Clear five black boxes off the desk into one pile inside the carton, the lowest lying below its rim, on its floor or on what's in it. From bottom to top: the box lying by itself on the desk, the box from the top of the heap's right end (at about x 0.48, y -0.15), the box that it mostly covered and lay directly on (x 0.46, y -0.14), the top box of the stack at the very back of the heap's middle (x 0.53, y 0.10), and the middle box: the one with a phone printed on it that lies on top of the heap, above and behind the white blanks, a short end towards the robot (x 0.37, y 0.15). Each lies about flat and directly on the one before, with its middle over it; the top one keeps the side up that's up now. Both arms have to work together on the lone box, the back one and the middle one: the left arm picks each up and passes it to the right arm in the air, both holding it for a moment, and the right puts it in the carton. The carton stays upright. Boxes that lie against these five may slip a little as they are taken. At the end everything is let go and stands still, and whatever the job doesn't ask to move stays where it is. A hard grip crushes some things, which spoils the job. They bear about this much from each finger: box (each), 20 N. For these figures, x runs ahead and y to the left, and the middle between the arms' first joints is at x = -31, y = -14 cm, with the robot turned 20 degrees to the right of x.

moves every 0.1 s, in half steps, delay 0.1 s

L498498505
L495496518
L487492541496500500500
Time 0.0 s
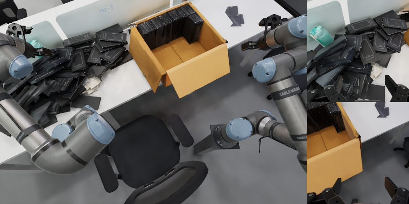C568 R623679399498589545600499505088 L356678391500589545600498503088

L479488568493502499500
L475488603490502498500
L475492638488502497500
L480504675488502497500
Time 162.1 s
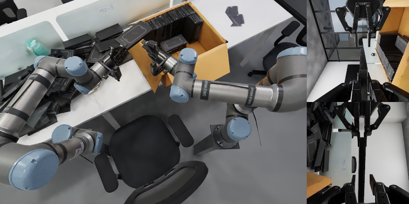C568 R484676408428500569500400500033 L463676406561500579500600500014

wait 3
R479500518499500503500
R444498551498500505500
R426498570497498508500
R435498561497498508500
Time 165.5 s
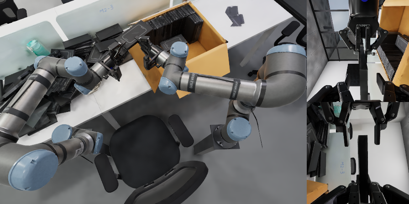C568 R474676416427499569503400502016 L462675405559500581500600500063

L436438419500476500500
L430432410500482500500
L429428407500488500500
L445446428500494500500
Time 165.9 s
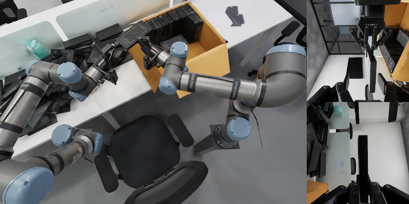C568 R474676416427499569503400502016 L454667395552500586500600500062

L461462451
L479478472
L490488487
L495492493
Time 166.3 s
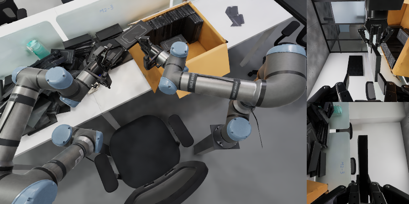C568 R474676416427499569503400502016 L450663389551500586500600500062

L497496497
hold
hold
hold
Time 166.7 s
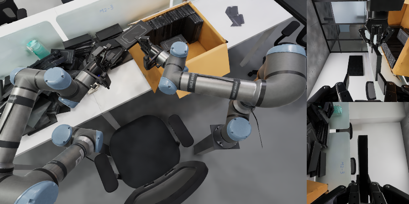C568 R474676416427499569503400502016 L449662388550500586500600500062

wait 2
R512508517498504496500
R547532562493510488500
R605564625485518476500
R672600685473528464500
R655588659476524469500
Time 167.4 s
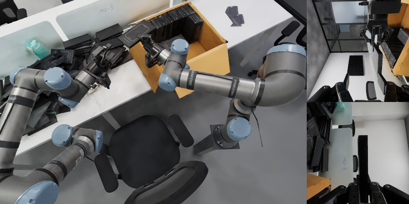C568 R482681426431506572497400505016 L449662389550500586500600500062

R707608680467530464500
R662582630474522474500
R710598642466528471500
R663574603473520479500
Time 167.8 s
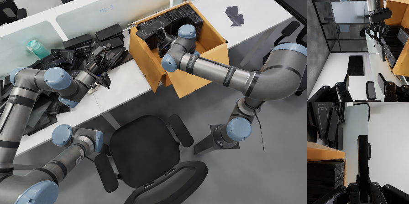C568 R504692446442524577485403518016 L449662389550500586500600500062

R702584608466526478500
R710584596463526479500
R691572578466524482500
R643552553473518488500
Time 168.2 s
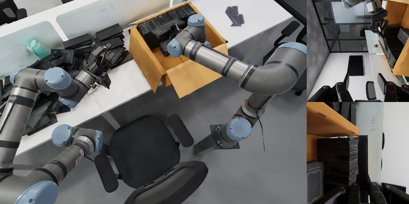C568 R528702459453540579478408534016 L449662389550500586500600500062

R590532531484512494500
R548518514490506498500
R522508506
R510504502
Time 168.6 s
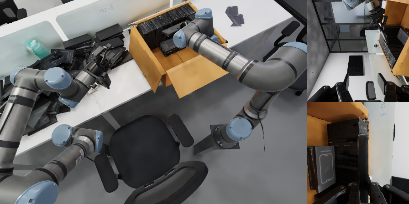C568 R538706462458547578478412541016 L449663389550500586500600500062

R504502500
hold
hold
hold
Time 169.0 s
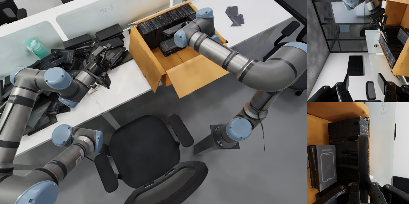C568 R539706463458547577478412542016 L449663389550500586500600500062

hold
R493512509497500497500
R485548535490500491500
R474600566478500484500
R470654592464500478500
R472694606457500475500
R479706601455500476500
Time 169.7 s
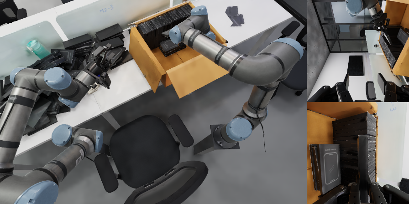C568 R536719471461558572472418551016 L449663389550500586500600500062

R488680582463500481500
R495628554475500487500
R498580531483500492500
R500542515491500495500
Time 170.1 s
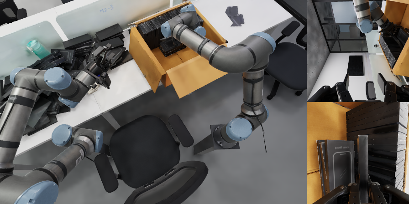C568 R534739480466570563467429562016 L449663389550500586500600500062

R501520506
R502510504
R501504502
hold
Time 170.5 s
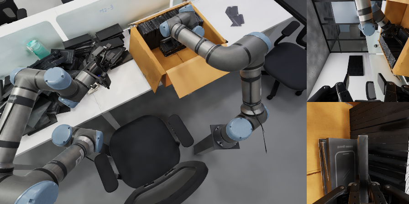C568 R534742481467572561466431563016 L449663389550500586500600500062

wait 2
R497508503
R496516506
R493526509
R492530512
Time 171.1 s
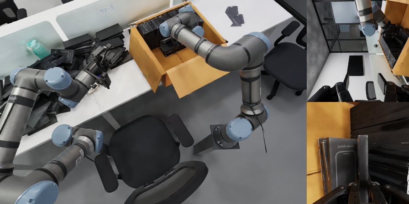C568 R534743481467572561465431563016 L449663389550500586500600500062

R494524511
R497518508
R498510505500500500527
R499504503500500500527
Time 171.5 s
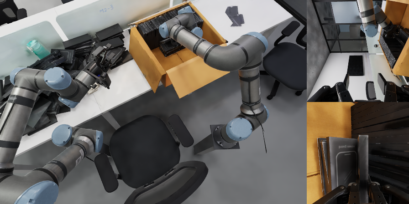C568 R533746483467572561465431563016 L449663389550500586500600500062

R498502501500500500527
R498500501500500500526
R503506492501500502510
R508514483
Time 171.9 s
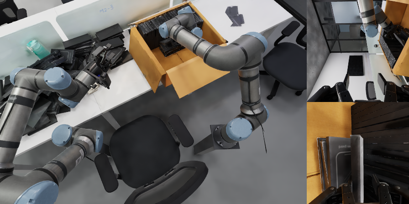C568 R533746483467572561465431563043 L449663389550500586500600500062

R510514483
R512514477
R514516472
R515520469
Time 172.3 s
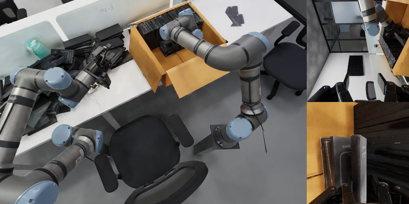C568 R535749481467572561466430563043 L449663389550500586500600500062

R516522467
R517524464
R519524463
R517524464
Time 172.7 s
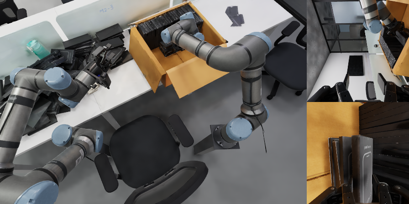C568 R537752477467572561466430563043 L449663389550500586500600500062

R518522466
R514512472
R511502476
R515464469
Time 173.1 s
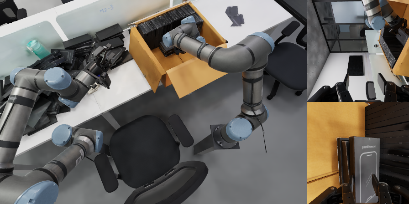C568 R539754473467572561466430563043 L449663389550500586500600500062

R520430461
R523386453506500504500
R527354447511500504500
R528332444514500507500
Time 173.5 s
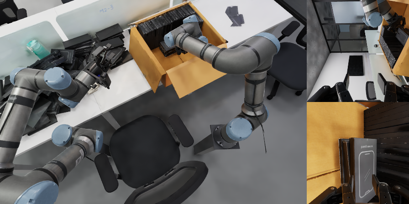C568 R541745469466571562466429562043 L449663389550500586500600500062

R522366455511500506500
R522360455511500506500
R524354455512500508500
R526338449514500507500
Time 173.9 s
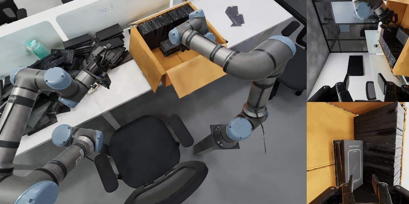C568 R543727463464566566468425558043 L449663389550500586500600500062

R528324444515500509500
R522362455512500508500
R524358455512500508500
R516398467509500505500
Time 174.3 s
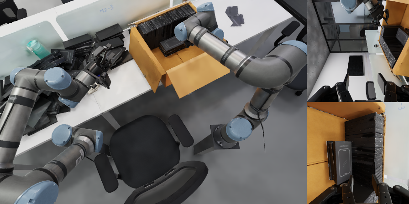C568 R546708458462561569471421554043 L449663389550500586500600500062

R512428477506500504500
R507456486
R503476492
R502488495
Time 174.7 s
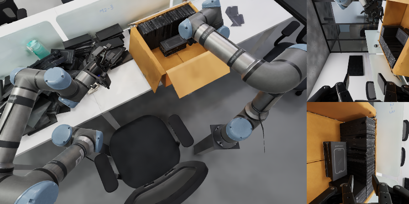C568 R548700455461559571472419552043 L449663389550500586500600500062

R501492497
R501494497
hold
hold
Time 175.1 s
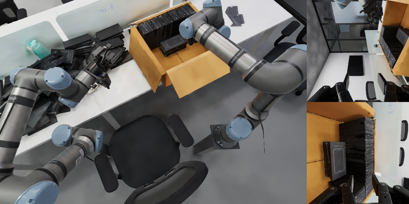C568 R548699455461559571472419552043 L449663389550500586500600500062

hold
hold
hold
hold
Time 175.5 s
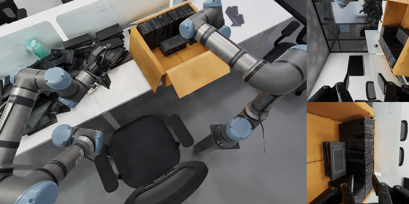C568 R548699455461559571472419552043 L449663389550500586500600500062

hold
hold
hold
hold
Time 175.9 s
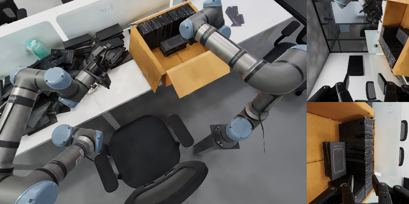C568 R548699455461559571472419552043 L449663389550500586500600500062

hold
hold
hold
hold
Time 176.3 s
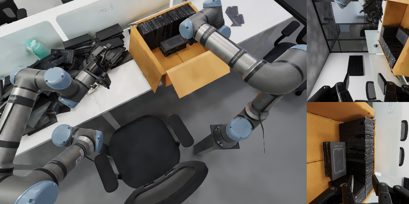C568 R548699455461559571472419552043 L449663389550500586500600500062

done
